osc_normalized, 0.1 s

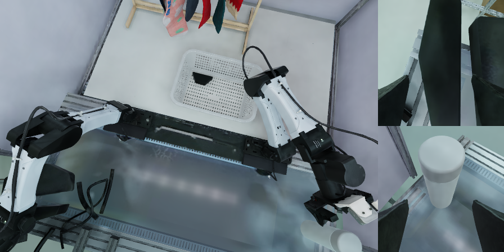R -195 -463 211, -75 -60 -28, -62 78 0, 86. L -473 535 97, -25 76 -60, 94 33 3, 82. Camera -206 -3 874, 26 5 -96, 25 -97 1

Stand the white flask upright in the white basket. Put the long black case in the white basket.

[-0.035, -0.029, -0.035, 0.015, -0.026, 0.001, -0.98, 0.002, 0.018, -0.006, -0.001, 0.000, -0.019, -0.86]
